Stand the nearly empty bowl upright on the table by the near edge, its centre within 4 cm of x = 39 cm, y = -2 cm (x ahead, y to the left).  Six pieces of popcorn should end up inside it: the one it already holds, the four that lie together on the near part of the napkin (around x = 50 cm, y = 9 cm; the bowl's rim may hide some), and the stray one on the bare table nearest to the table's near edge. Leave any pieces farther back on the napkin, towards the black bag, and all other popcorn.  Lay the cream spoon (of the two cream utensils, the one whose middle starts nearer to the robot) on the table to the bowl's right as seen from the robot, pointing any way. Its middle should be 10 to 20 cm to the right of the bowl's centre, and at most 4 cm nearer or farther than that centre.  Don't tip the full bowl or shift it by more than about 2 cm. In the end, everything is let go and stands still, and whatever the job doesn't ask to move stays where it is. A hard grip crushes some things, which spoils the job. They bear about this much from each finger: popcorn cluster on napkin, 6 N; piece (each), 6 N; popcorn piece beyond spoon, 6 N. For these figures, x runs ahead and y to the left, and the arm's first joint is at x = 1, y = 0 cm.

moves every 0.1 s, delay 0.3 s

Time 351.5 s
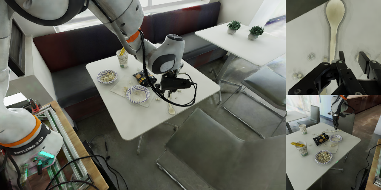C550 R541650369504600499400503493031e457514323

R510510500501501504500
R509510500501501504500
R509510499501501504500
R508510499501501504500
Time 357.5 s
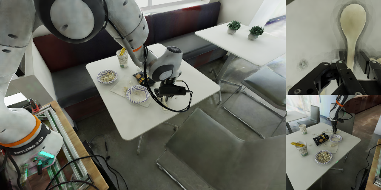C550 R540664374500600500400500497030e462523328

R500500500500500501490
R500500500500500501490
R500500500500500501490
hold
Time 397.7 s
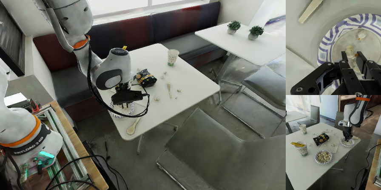C550 R480659355497600499403497474023e438496318

R500504500501500497500
R500501502501501497500
R500500503501501497500
R501499503502501497500
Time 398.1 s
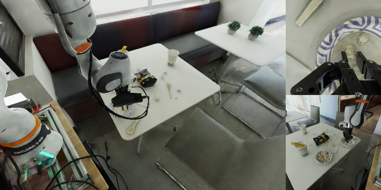C550 R479661354497600499404497474023e440498319

R501499503502501497500
hold
R498500499
R497500498
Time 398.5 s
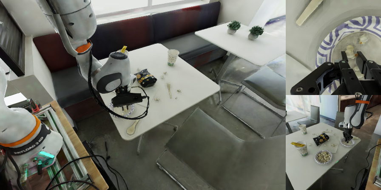C550 R480661355498600499403498474023e440498320

R497500498
R498499499
hold
hold
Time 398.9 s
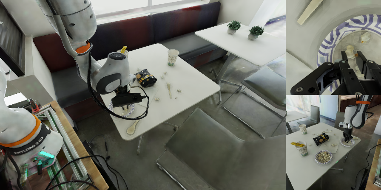C550 R480661355500600500403500475023e440498320

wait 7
R500499500499500500508
R500499499499500500508
R499500499499500500506
hold
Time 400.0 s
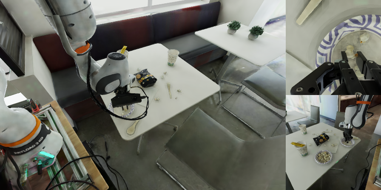C550 R480661355500600501403500475025e440498320

hold
hold
hold
hold
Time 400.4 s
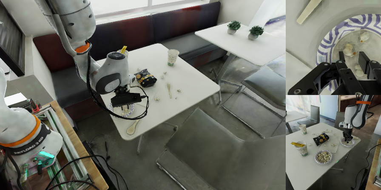C550 R479661355500600500403500475031e440498320

hold
hold
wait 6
R501485503
R500472506
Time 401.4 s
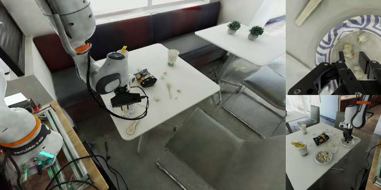C550 R479661355500600500403500475031e439498320

R500467520501500500507
R499467532501500500507
R498473537501501500505
R498485544
R498494548
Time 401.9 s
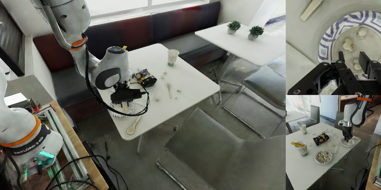C550 R479654359501600499404500473038e434494318

R499501547501502502500
R500505539501502502500
R501511534502502503500
R501515530502501503500
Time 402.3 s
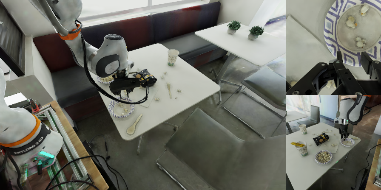C550 R478648370502600499404502473038e430493319

R501517527501501503500
R501516525501501503500
R501515523
R502514521
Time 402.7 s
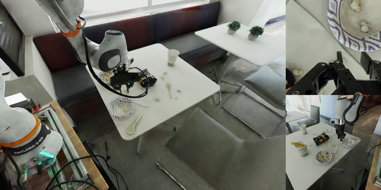C550 R478649377502600499404502474038e431494322

R502513519
R502513518
R502512518
R502512515
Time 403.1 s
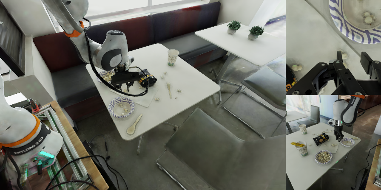C550 R478650381501600499403501474038e433496324

R502511512
R502510510
R502509508
R502509507
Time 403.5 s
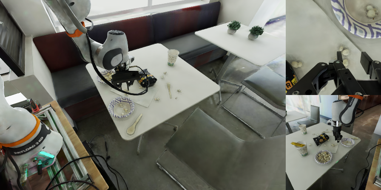C550 R478651383501600500403501474038e434497325

R502508507
R501506505
R500503504
R500501502
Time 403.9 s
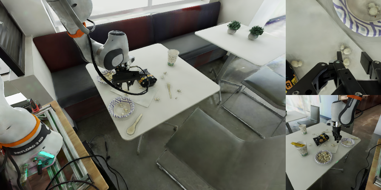C550 R478653385500600500403500474038e435498327

hold
R499498500
R498498499
R498498499
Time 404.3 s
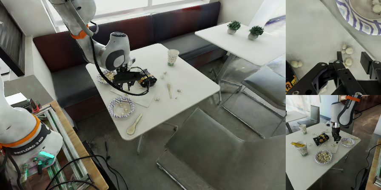C550 R479654386500600500403500474038e437499328

R498498499
R498498499
R499498499
R499498499
R499498499
R499498498
R499498498
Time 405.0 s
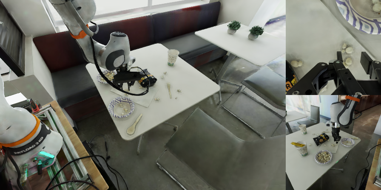C550 R478654386499600500403499475038e437499328

R499498498
R499499498
R499499498
hold
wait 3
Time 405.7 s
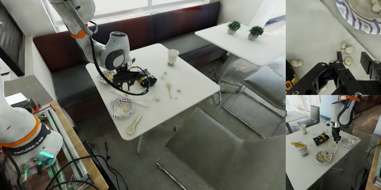C550 R478654386500600500403500475038e436499327

hold
R501508501
R502515501
R502520501500501500500
R503521502
R505522504
R506520506
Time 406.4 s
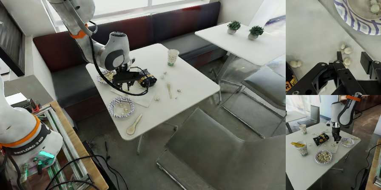C550 R477655385499600499403499475038e436499328

R507520507
R508517508
R508517508
R508517508
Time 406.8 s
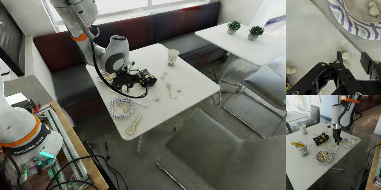C550 R477658384498600499403498475038e438501329

R508516508
R508515508
R508513508
R509511508
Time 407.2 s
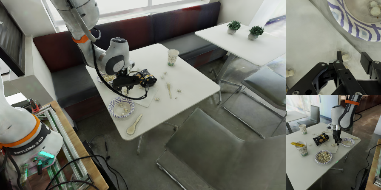C550 R476660384498600499403497475038e439502330

R509510508501500497500
R509510508501500497500
R507509507
R504507505
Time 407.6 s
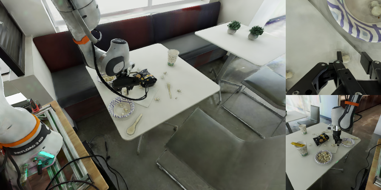C550 R477661384498600499403498475038e440503331

R502504502
hold
hold
R500498499
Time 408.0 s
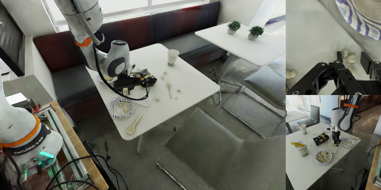C550 R478664386500600500403500475038e441505333

R500498499
R499498499
R499498499
R499498499
R499498499
R499498499
R499498499
R499498499
R499498499
R499498499
R499498499
R499499498
R498499498
R498500498
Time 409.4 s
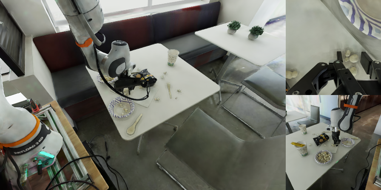C550 R479664386500600500403500475038e441505333

R498500498
hold
hold
hold
hold
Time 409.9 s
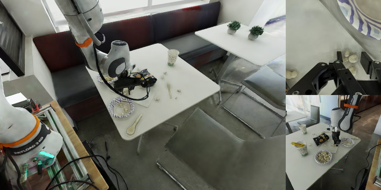C550 R478664386500600500403500475038e441505333

hold
R500500500500500500485
R500500500500500500485
R500500500500500500488
hold
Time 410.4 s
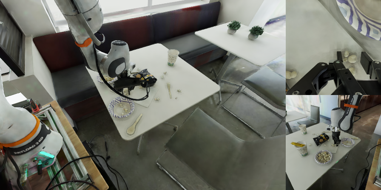C550 R478664386500600500403500475035e441505333

hold
hold
hold
hold
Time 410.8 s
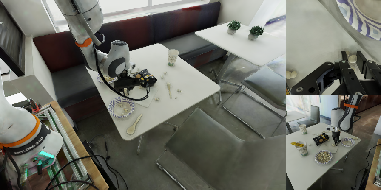C550 R478663386500600500403500475022e441505332

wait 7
R500493500
R500486500
R500469500
R499456499
R498462498
R498473496
R496487495
R495497496
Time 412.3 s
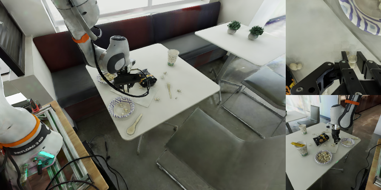C550 R479656387502600500403502475022e438501330

R496501497500500503500
R497502499500500503500
hold
hold
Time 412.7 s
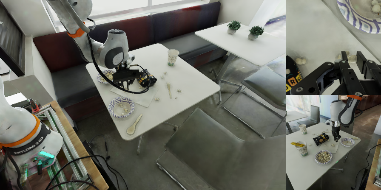C550 R479651386502600500403502476022e434498326

hold
R501500502
R501500502
R502500502
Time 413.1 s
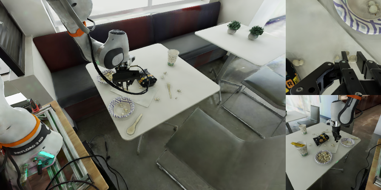C550 R478651385500600500403500476022e435498326

R502500502
R502500502
R502501501
R501501501
hold
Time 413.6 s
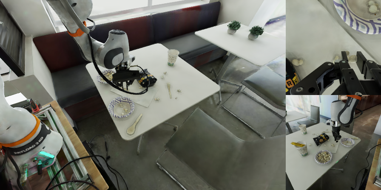C550 R478651385500600500403500475022e435498326

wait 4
R497499489500508500500
R494497477500515500500
R490496465500522500500
R487493456500525499500
R486490453501527498500
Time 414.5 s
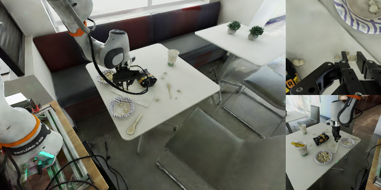C550 R478652384499600500402499480022e434497326

R486489453502528497500
R485490453502528497500
R485492454502528496500
R488492466501520496500
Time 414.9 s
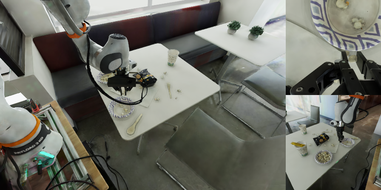C550 R476652373497600498400497504022e433495323

R488497471501519496500
R489500476502518497500
R490503478502517497500
R491502483502514497500
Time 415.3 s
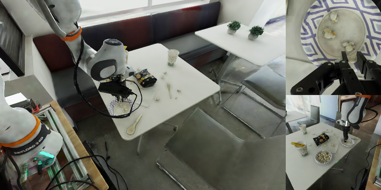C550 R473652362497600498403498525022e430493319

R493503488502512497500
R494505492502511497500
R494506495502510497500
R494508496502510497500
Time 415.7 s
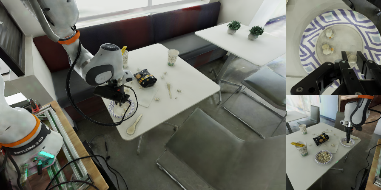C550 R471654357497600498407498537022e430492319

R494509497501509497500
R494510497501509497500
R495509498501508498500
R496506498502507498500
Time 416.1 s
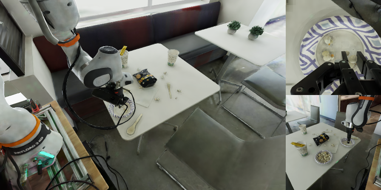C550 R470656355498600499410499544022e430493319

R497503499502505498500
R498501499502504497500
R498500500502503497500
R498499500502503497500
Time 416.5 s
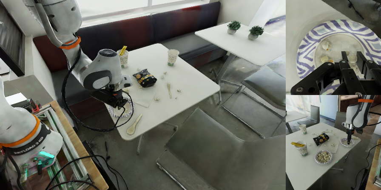C550 R469659355498600498413499549022e432494321

R498499499501503498500
R497499499
R498499499
R499498500
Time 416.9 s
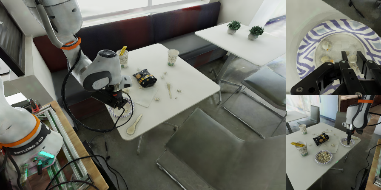C550 R469659355499600499414499550022e432495322

R499498499
R500498499
R500498499
R501498500
